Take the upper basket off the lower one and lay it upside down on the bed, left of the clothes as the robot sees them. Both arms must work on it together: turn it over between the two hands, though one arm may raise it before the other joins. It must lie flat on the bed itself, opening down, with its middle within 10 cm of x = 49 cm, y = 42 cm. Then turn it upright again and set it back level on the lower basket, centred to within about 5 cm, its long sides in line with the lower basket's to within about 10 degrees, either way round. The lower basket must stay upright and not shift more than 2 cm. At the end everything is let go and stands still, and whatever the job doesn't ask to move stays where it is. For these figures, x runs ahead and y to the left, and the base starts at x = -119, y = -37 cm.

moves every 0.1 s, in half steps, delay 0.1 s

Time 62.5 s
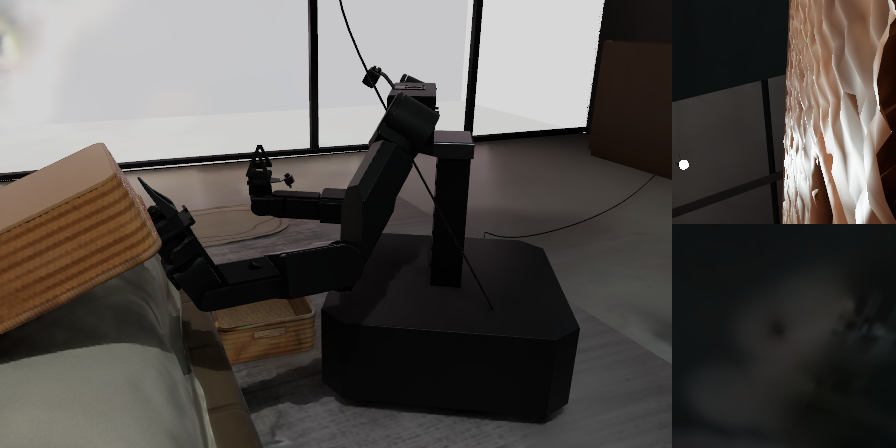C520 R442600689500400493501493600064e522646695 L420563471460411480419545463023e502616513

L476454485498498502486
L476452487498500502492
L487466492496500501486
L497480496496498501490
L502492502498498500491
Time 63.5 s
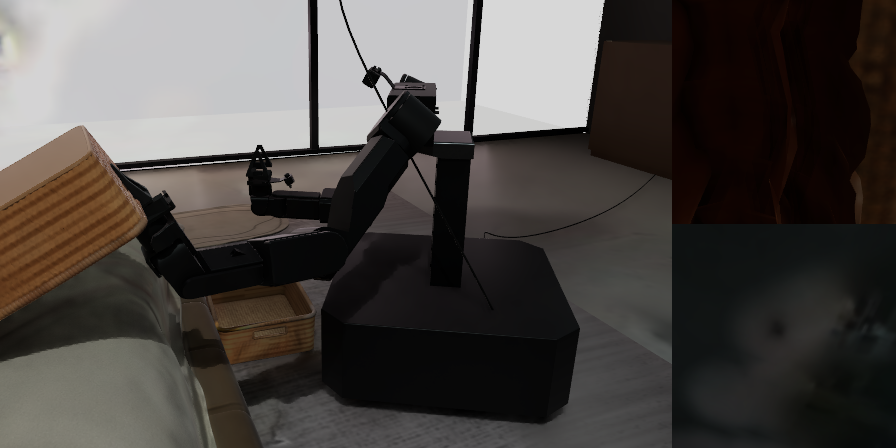C520 R442600689500400493501493600064e522646695 L416557469461410481418543462009e496610512

L526454512492500517491
L522458509494500515491
L515470508496500511491
L511478506497500507491
L511478504497500507491
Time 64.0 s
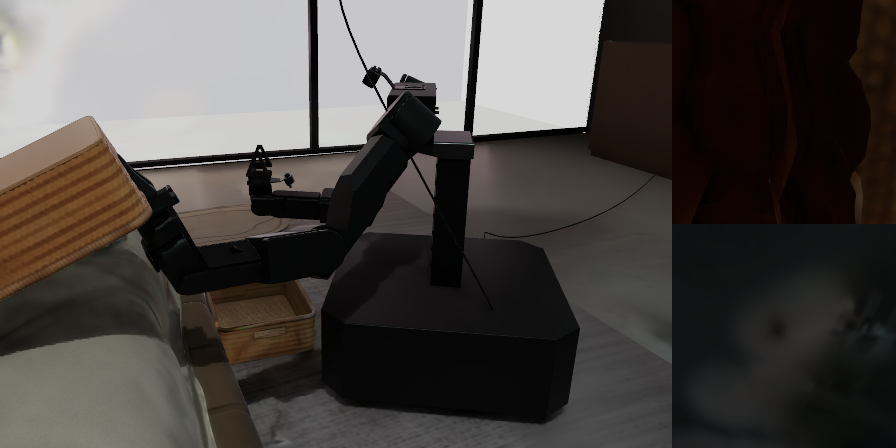C520 R442600689500400493501493600064e522646695 L417554470465408483416539461010e495610512

L509478507497500507491
L511478506497500507491
L509480505
L507484505
L506490501
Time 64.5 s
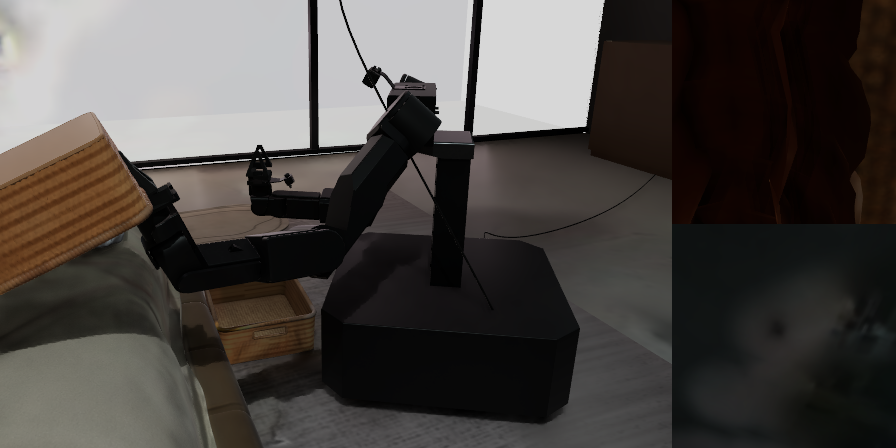C520 R442600689500400493501493600064e522646695 L418552470467407484416537461010e495609512

L504494501
hold
hold
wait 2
L501494510496506511491
L505484521491514522491
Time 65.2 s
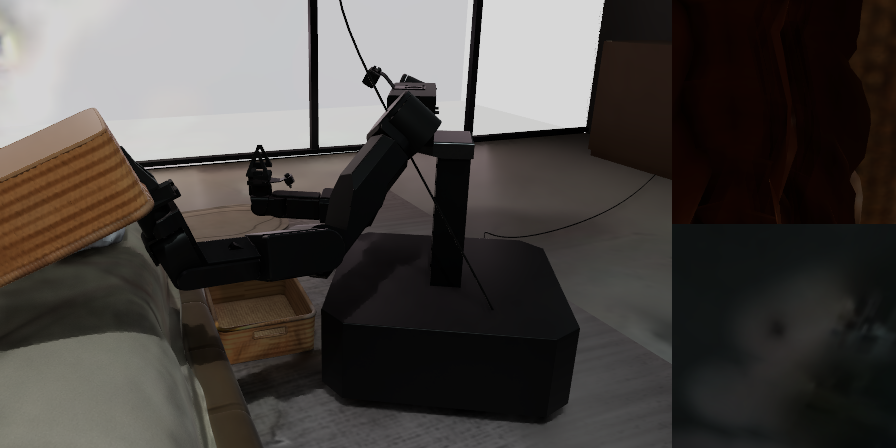C520 R442600689500400493500493600064e522646695 L421549472473404489412529462010e492608513

L498480529494516525491
L489496536495520519491
L486512544498524512491
L488514552500528512491
L496512567500532512491
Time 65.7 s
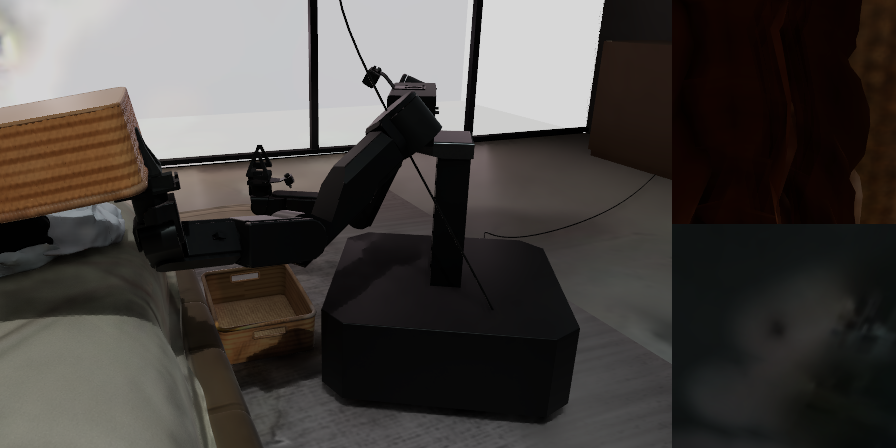C520 R442600688500400493500493600064e522646695 L422545481491400497403510479010e487608518

L503508576497534508491
L509514577497536507491
L510516579497536505491
L510516583499536506491
L511516587499536504491
